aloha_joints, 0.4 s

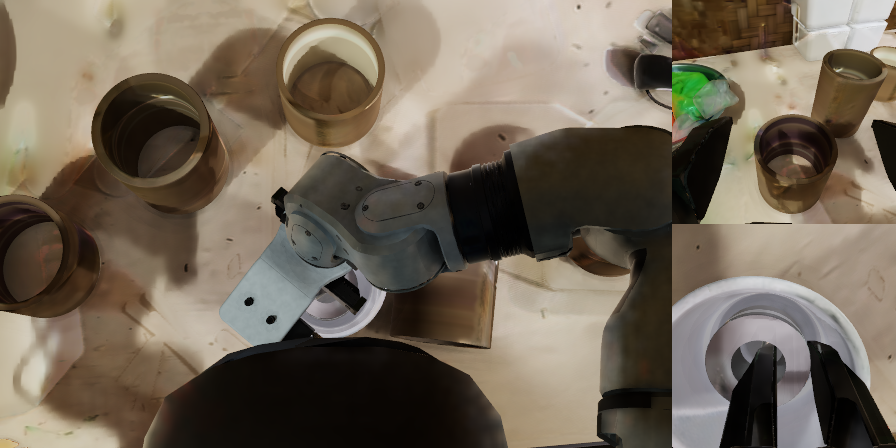R joints -93 -27 88 -15 16 41 58, 184 25 45, -16 15 -98, 69 72 0, 16. L joints 11 17 78 -42 -22 49 -82, 157 283 181, 91 -33 -25, -34 -94 2, 82. Camera 112 6 710, 17 -1 -99, -6 -100 0
[0.184, 0.291, 1.365, -0.725, -0.388, 0.857, -1.435, 1.00, -1.626, -0.473, 1.541, -0.254, 0.285, 0.717, 1.011, 0.19]

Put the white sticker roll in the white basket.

[0.184, 0.291, 1.365, -0.725, -0.388, 0.857, -1.435, 1.00, -1.617, -0.471, 1.547, -0.251, 0.284, 0.708, 1.012, 0.00]
